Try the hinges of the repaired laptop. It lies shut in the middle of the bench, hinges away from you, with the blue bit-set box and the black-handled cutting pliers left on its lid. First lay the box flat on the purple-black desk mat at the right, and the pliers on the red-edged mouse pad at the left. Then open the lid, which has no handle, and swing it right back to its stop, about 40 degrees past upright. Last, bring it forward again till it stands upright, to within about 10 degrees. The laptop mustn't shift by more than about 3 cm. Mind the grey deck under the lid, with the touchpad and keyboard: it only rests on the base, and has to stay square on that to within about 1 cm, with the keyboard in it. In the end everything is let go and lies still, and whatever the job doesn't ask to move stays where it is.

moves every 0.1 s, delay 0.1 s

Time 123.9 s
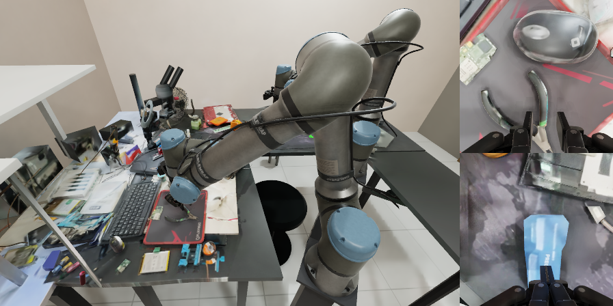C537 R571652531500600500561500579001 L459664384501600500572500569030

L498481500
L499481500
L499487500
L499493500
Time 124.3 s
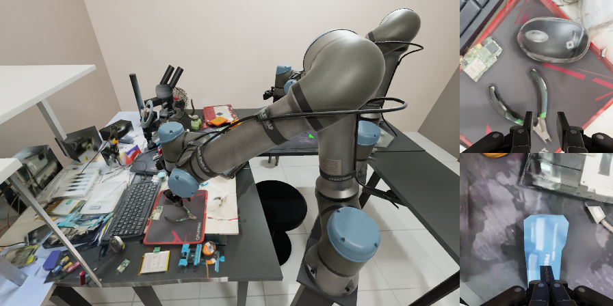C537 R571652531500600500561500579001 L458658384500600500572500569030

L499498500
L499498500
L499498500
hold
hold
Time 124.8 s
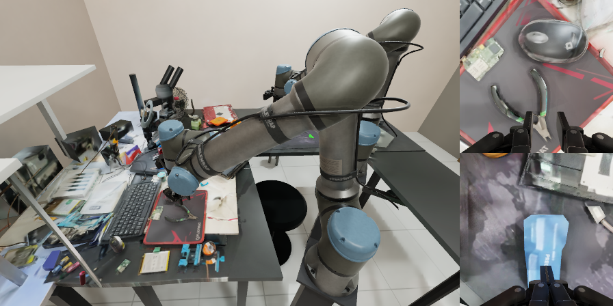C537 R571652531500600500561500579001 L458657384500600500572500569030

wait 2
L503502504501500499500
L512507515506500495500
L525513530512499489500
L539517545518499484500
L548516555521498480500
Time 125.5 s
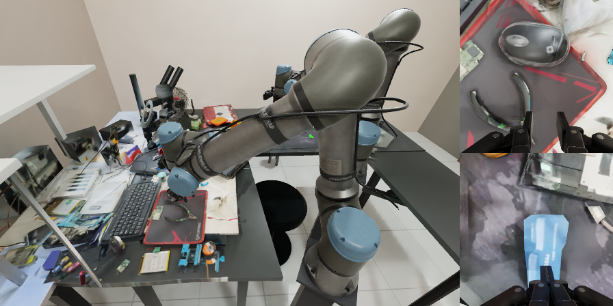C537 R571652531500600500561500579001 L463660391508599509572488569030

L552510562524496478500
L552503564525494476500
L548495561524493476500
L541489555522493478500
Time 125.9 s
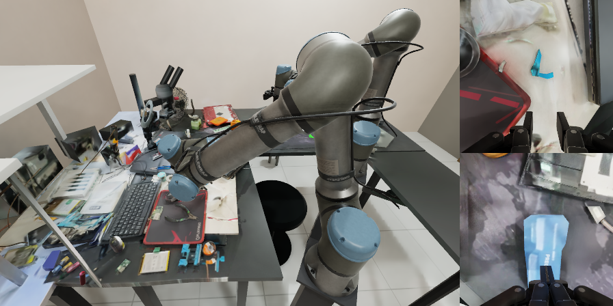C537 R571652531500600500561500579001 L481662413532586539559450563030

L532486547519492481500
L522487536515493485500
L514492522509495490500
L507497510504498496500
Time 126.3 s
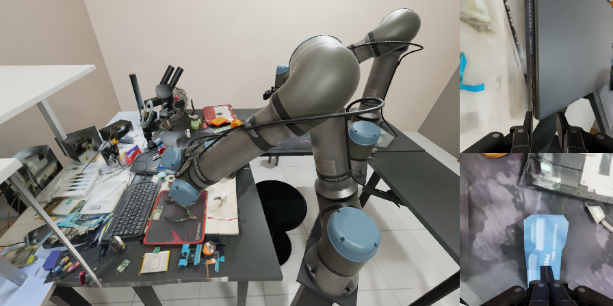C537 R571652531500600500561500579001 L491657429544567560540425553030

L503499503
hold
hold
hold
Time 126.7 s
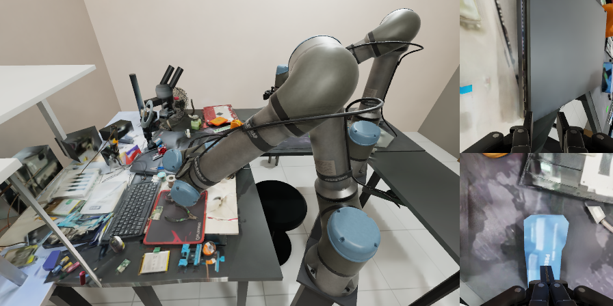C537 R571652531500600500561500579001 L492657430545564562538424552030

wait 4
L501506502
L502512503
L504516505
L503512503
L504511505
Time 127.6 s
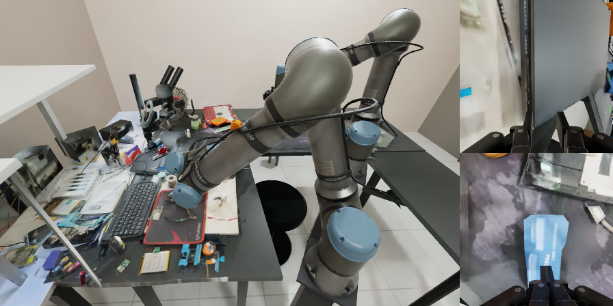C537 R571652531500600500561500579001 L493660431545564562538424552030

L505511506
L505509506
L504506505
L504505505
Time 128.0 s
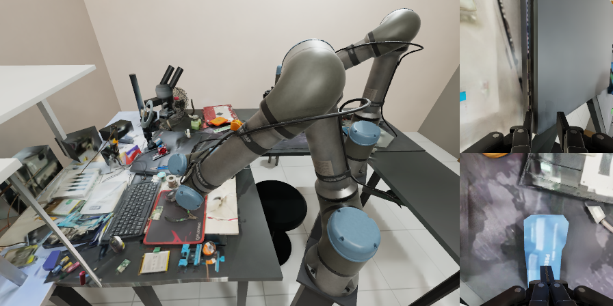C537 R571652531500600500561500579001 L495663433545564562538424552030

L504505505
L504503504
L502501502
L501501501
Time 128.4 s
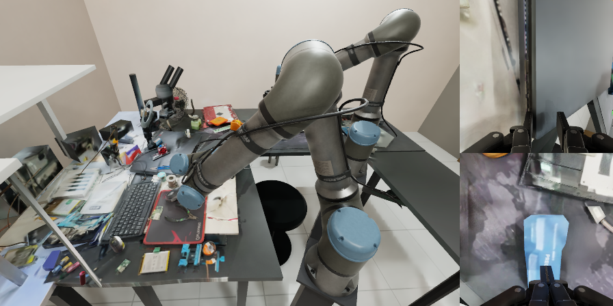C537 R571652531500600500561500579001 L496664435545564562538424552030

L501500501
L500499500500500499500
L500496500499500498500
L500493501498500497500
L499489501497500494500
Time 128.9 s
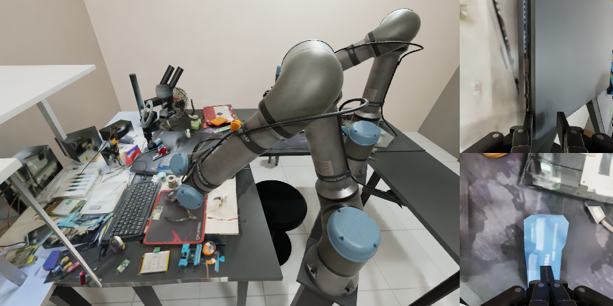C537 R571652531500600500561500579001 L496664435546564562537423552030

L499485501497499492500
L497483502498498491500
L497483502499496491500
L496482502499496490500
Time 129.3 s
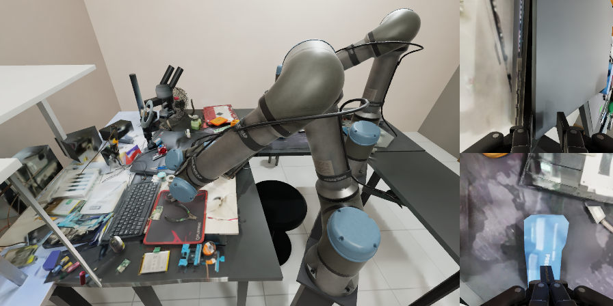C537 R571652531500600500561500579001 L496659435551562560529422556030

L496483502499496491500
L495484502499497491500
L495485502499496491500
L494484503499496490500
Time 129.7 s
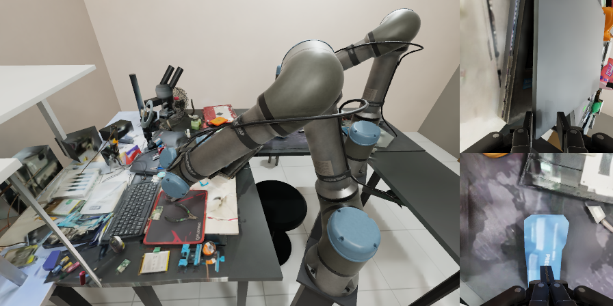C537 R571652531500600500561500579001 L495653436555556562517420558030

L494484503498495490500
L495487503499496493500
L497493502499498496500
L499498501
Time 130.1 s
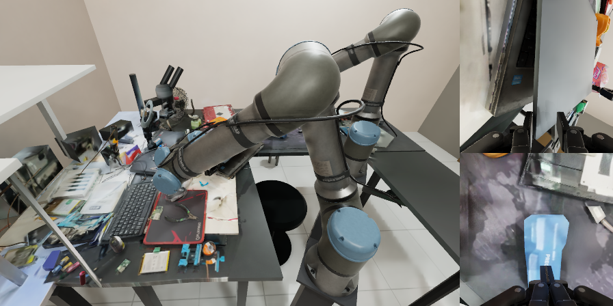C537 R571652531500600500561500579001 L493648437558552563506420560030

hold
hold
hold
R498501496500508503500 L502503501
R496502491500515506500 L504505503
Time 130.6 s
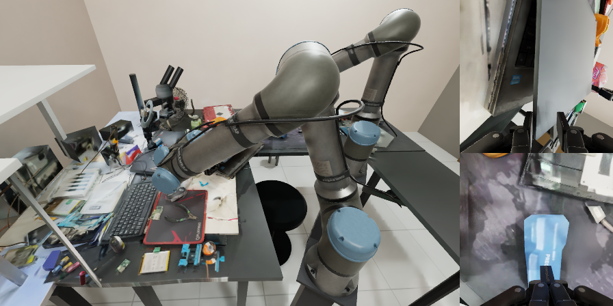C537 R571652531500600500561500579001 L493648437558551563506420560030

R495502486499519508500 L506506505
R494502485499518507500 L506506505
R495501489499513505500 L505504504
R495502488500511504500 L501497503499498498500
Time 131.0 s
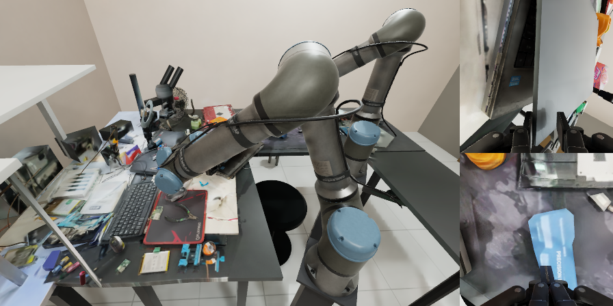C537 R570653527492600499576507564001 L495649439558551563506420560030

R495502487500510504500 L498491503498497496500
R494503484499513505500 L496486503498496494500
R493502485499514505500 L494485503498496494500
R493502485499514506500 L494486503498496494500
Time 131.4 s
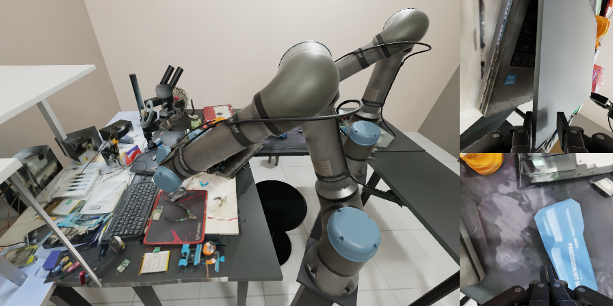C537 R568654522487599500584511552001 L494647440558550564500421562030

R493502484500513505500 L494487503497496494500
R494503484499513505500 L494488503497496494500
R494502484499513505500 L494488503497496494500
R494503485499513506500 L494488503497496494500
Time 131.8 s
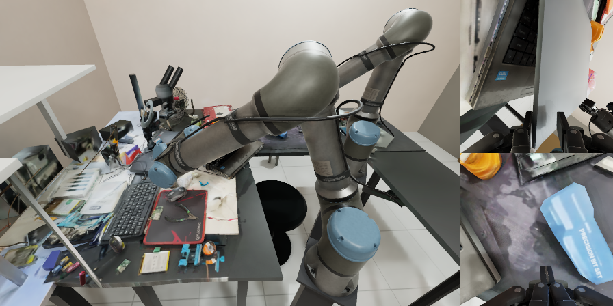C537 R565655517481598502591517537001 L492642441559548565491424564030

R494502485500513505500 L493488503497496495500
R494503485500513505500 L493489504497496495500
R494502484500513505500 L493489504497496495500
R494503484499513506500 L493489504497495494500
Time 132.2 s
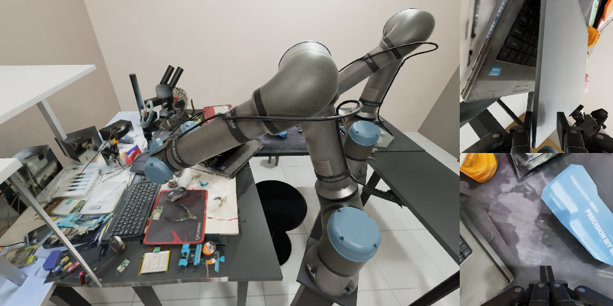C537 R563656511475597506595523522001 L490638442559546566483427566030

R493502485499513505500 L493490504497495494500
R494503485499514505500 L493490504497496494500
R494502485499513505500 L492490505497496495500
R494503484499513505500 L492490505497496495500
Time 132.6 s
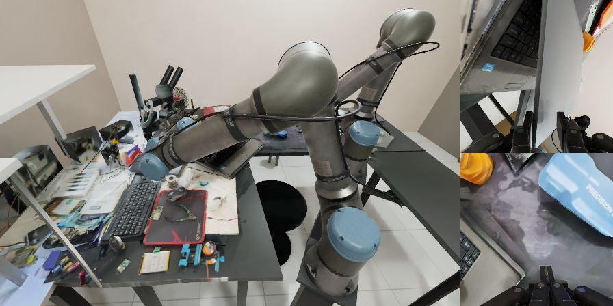C537 R561658506470595509595530505001 L488635444559545568474431568030

R493502485499513505500 L493490505497496495500
R494503485500514505500 L493490505497496495500
R494502485500513505500 L493491505496496495500
R494502485500513505500 L492491505496496495500
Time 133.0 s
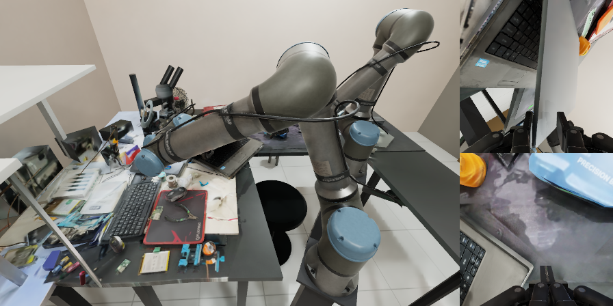C537 R559659500466593514593536489001 L485631445558544569467436569030

R493502485499513505500 L492490506497496495500
R494503485499514506500 L492491506497496495500
R494503485499513506500 L492491506497496495500
R493506488499514506500 L491491506497496495500
